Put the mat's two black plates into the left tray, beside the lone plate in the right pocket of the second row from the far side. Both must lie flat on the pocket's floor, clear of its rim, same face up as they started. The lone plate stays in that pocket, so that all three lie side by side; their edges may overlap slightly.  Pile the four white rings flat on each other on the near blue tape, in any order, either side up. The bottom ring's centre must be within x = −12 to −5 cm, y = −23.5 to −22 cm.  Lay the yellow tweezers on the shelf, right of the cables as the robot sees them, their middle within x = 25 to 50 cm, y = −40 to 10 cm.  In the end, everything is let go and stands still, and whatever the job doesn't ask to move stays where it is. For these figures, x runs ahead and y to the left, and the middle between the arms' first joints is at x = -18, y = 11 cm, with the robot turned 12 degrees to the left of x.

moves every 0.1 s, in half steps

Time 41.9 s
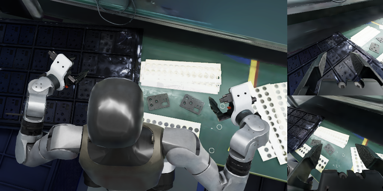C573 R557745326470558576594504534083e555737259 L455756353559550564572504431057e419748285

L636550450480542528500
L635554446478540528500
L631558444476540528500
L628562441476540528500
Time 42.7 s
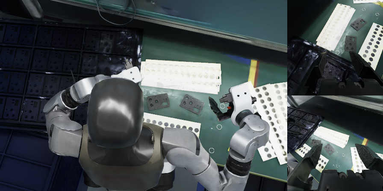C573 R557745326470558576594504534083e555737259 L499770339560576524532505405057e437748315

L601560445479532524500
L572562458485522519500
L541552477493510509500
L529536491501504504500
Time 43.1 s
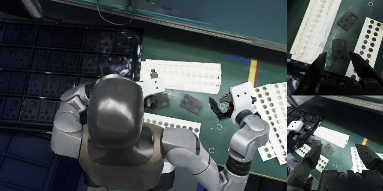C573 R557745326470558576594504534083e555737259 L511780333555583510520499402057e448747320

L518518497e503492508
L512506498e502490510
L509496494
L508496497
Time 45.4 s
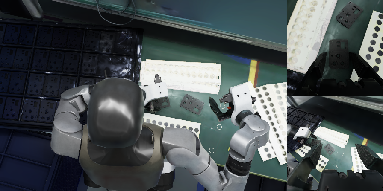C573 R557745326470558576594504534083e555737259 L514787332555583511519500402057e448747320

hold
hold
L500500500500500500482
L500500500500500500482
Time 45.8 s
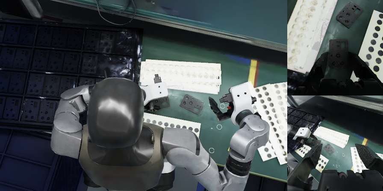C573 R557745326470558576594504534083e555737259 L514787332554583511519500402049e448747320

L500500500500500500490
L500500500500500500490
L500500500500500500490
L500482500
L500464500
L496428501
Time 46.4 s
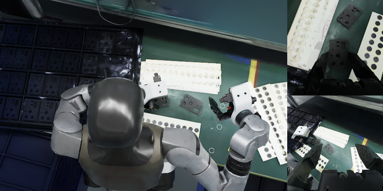C573 R557745326470558576594504534083e555737259 L513784332554583511520501402049e448746321

L494402503
L455422523477490498490e475460532
L419458539455480495490
L394484558438470494490
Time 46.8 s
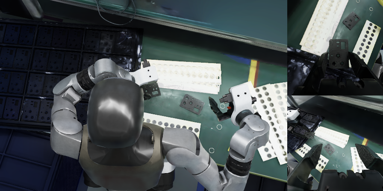C573 R557745326470558576594504534083e555737259 L502773338553585503528486405049e443740325

L400486561436468490490
L422490557465460494490
L443498546488452500490
L463496532505452503490e478516479
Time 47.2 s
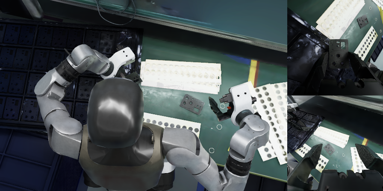C573 R557745326470558576594504534083e555737259 L488774347553585501551469420049e432735324

L467492534511452508490e479508483
L469492531513450508490
L469494531513446508490
L460496539518436511490
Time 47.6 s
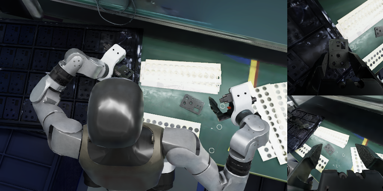C573 R557745326470558576594504534083e555737259 L481775353542588524576481438049e429738319

L454496544522428513490
L452496544525422514490
L457492545525422516490
L452496544521436515490
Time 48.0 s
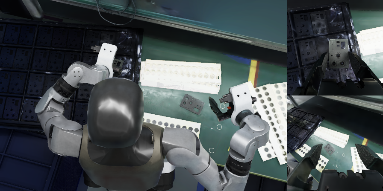C573 R557745326470558576594504534083e555737259 L473776360517585549597495475049e431746314

L454506540516452512490
L458514531509474507490
L469518523505488503490
L480512513
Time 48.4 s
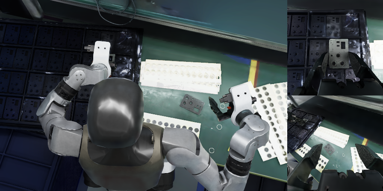C573 R557745326470558576594504534083e555737259 L467778365506583556600500490049e431748312

L489506508
L496500503
L496500503
hold
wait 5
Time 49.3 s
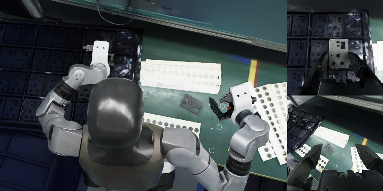C573 R557745326470558576594504534083e555737259 L466779365505583556600500491049e431748312

hold
L496508503500498500490
L492518503500496498490
L492524503
L496526499
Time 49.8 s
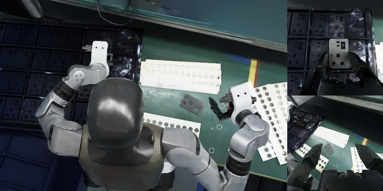C573 R557745326470558576594504534083e555737259 L465781366505583556600499493049e431748311

L498516498
L501510496
L501506496
L501506496
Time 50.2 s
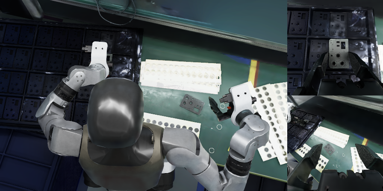C573 R557745326470558576594504534083e555737259 L465782366504583556600499493049e431748311

L501506496
L501504496
L501504496
L502502498
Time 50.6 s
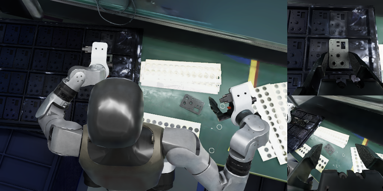C573 R557745326470558576594504534083e555737259 L465783366504583556600500493049e431748310

hold
hold
hold
R498504500498490498500 L502500500500500500514
R496508501497482496500 L502500500500500500508
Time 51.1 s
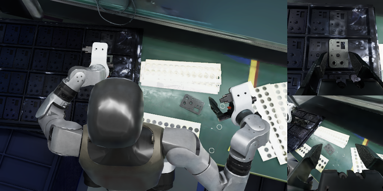C573 R557745326469559575593504536083e556736259 L465783366504583556600499493055e431748310

R492518501494460491500 L500484500
R488526504492442487500 L498468500
R486534504489430484500 L470444501506502499500
R486538502487426482500e540452534 L436432502514500498500
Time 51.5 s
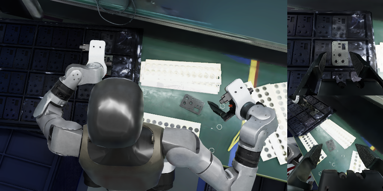C573 R555749327450565557575500566083e560731262 L461777366503582557600501493057e428746310

R486538500487424482500e540450544 L403436503520500497500e436476458
R484538499487422484500 L393444505524502496500e436476441
R482536499488422488500 L396450509526502498500
R488540498487422484500 L405452513526500500500
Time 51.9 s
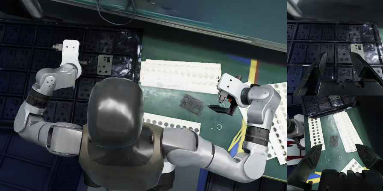C573 R552755329438574525536499593083e566724273 L443769366505575566600500492057e417742301

R491540493485428484500e518454574 L435462512518500499500
R491538491486432486500 L453470512514498500500
R488532490487442492500 L475482508508498501500
R490530489487450492500 L482490503
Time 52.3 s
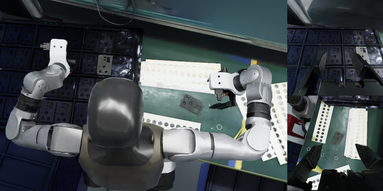C573 R549760329442581495495503600083e568717287 L437766367507570571600499492057e414739297

R496528486487456492500 L488494502
R498526486487458492500 L488496502
R496536486492454489500 L490496502
R494546487500450486500 L490496502
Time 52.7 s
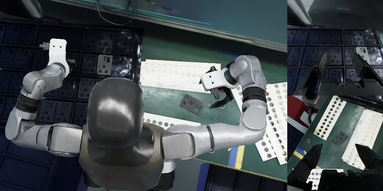C573 R547765329451584476466507594083e567715296 L437765367506570571600499492057e414739297

R489558492513440480500 L492498501
R486560502525434478500 L496500501
R481560509531430479500
R480558511533428480500
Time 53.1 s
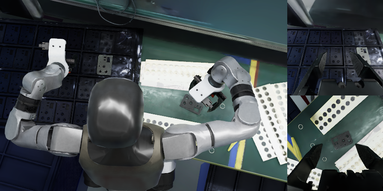C573 R544777328472591471433503574083e565720300 L436765367506570572600500492057e413739297

R484550513531436481500e491508520
R486542512528444483500e493502519
R491530508518460487500
R494520503511474492500
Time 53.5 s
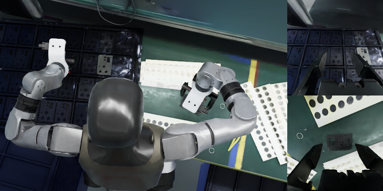C573 R541784329488597478414501551083e564722303 L436765367505570572600500493057e413739297

R495506507508486497500
R497498509504494499500
R497496507
R497496509
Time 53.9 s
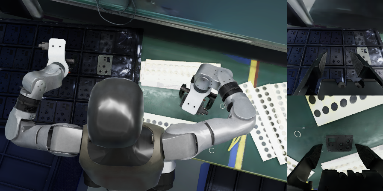C573 R541785328490597478412501547083e563723303 L436765367505570572600500493057e413739297

R499494508
R499494508
R499496506
R501498504
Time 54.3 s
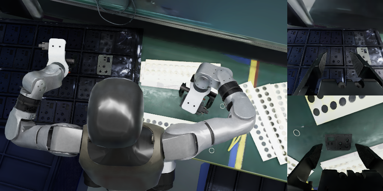C573 R541785329490597479412501547083e563723303 L436765367505570572600500493057e413739297

hold
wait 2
R498506498
R495514497
R495516497
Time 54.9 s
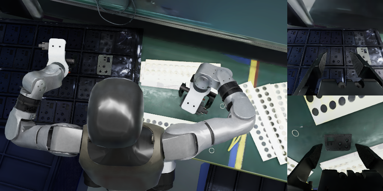C573 R540786329489597479412500547083e563723303 L436765367505570572600500493057e413739297

R500516498
R502512498
R502512498
R500512498
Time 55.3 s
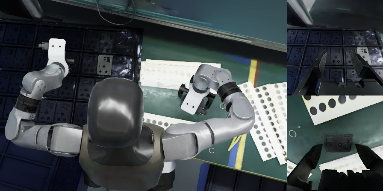C573 R540787329489597480412500548083e563724303 L436765367505570572600500493057e413739297

R500512498
R501510496
R501506496
R500504498
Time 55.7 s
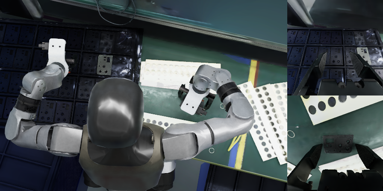C573 R540788329489597480412500548083e563724303 L436765367505570572600500493057e413739297

R500504498
R500504498
hold
hold
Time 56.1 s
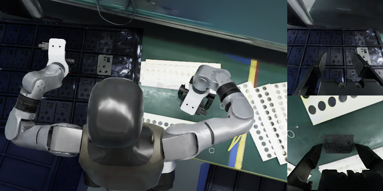C573 R540788329489597480412500547083e562725304 L436765367505570572600500493057e413739297

hold
R500502498500500500481
R500502498500500500481
R500500498500500500490
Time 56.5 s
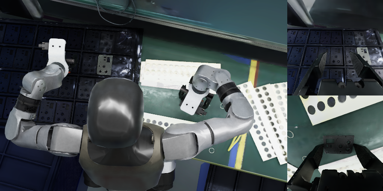C573 R540789329489597480412500547074e562725303 L436765367505570572600500493057e413739297

R502500498500500500491
R502500498500500500491
hold
R502484498
R502468500
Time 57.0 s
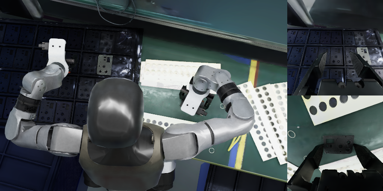C573 R541788328490597479412501547074e563724303 L436765367505570572600500493057e413739297

R484442511500506502490
R465422524503510504490
R430442542503534504490
R403470552503554504490
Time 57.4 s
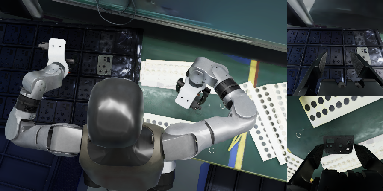C573 R533779333488597481418501557074e562721306 L436765367505570572600500493057e413739297

R385488563500568502490
R384490569500572500490
R384492569500574500490e433518574
R390496570502574498490e421508574
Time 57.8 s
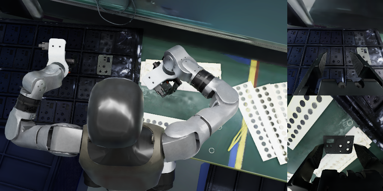C573 R511777344480597488447500585074e551727317 L436765367505570572600500493057e413739297

R391498568499574496490
R393500568498576498490
R400498573499576496490
R403496574501576496490
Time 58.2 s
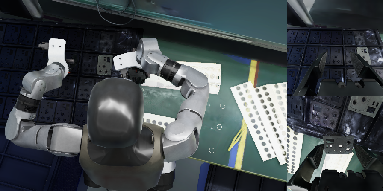C573 R490778355477597495486502599074e532729327 L436765367505570572600500493057e413739297

R427498564503558495490
R450502553504542497490
R472506541506522497490
R476508530504510499490
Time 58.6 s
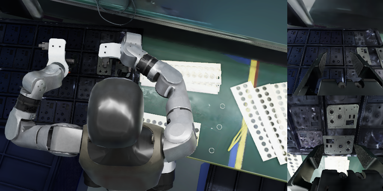C573 R480781361479598499509503600074e516728329 L436765367505570572600500493057e413739297

R487500522
R492494515
R494488511506498501490
R491486508506496501490
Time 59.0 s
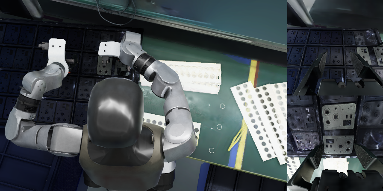C573 R480782363479598500511503599074e514728328 L436765367505570572600500493057e413739297

R491486506506496501490
R493488507
R495490507
R497494505
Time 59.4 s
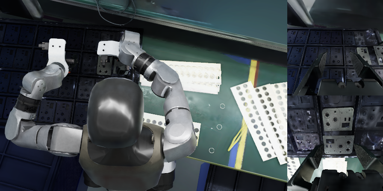C573 R479781363479598501510501600074e514728328 L436765367505570572600500493057e413739297

hold
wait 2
R491504497500496500490
R487510496
R491516497
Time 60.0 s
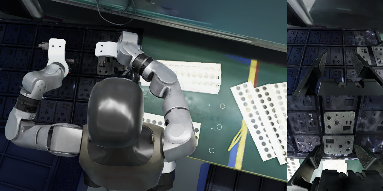C573 R477781363478598501508501600074e512728328 L436765367505570572600500493057e413739297

R500518500
R502514502
R504510499
R504506497
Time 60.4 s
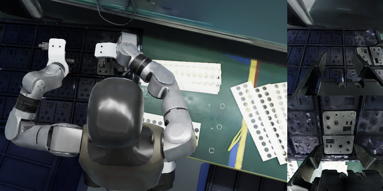C573 R477783363478598501508500600074e511728328 L436765367505570572600500493057e413739297

R504504497
R502502500
R504502499
R504502499
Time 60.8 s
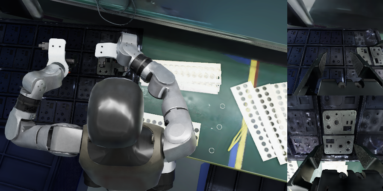C573 R477783363478598501508500600074e511728328 L436765367505570572600500493057e413739297

hold
hold
hold
R500502500500498500514
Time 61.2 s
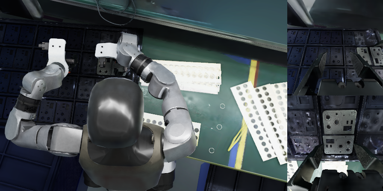C573 R477783363478598501508500600075e512728328 L436765367505570572600500493057e413739297

R500500500500498500509
R500500500500498500506
hold
hold
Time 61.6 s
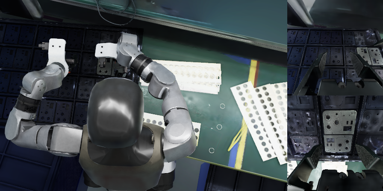C573 R477783363478598501507500600081e512728328 L436765367505570572600500493057e413739297

hold
R500484500
R500468500
R509452491501502504500
R519446477501502508500
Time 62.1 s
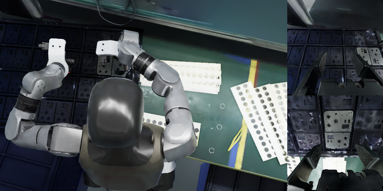C573 R480778363478598502509500600081e517728328 L436765367505570572600500493057e413739297

R535468454501506520500
R538490435503506530500
R550498423504508540500
R554490420510510547500
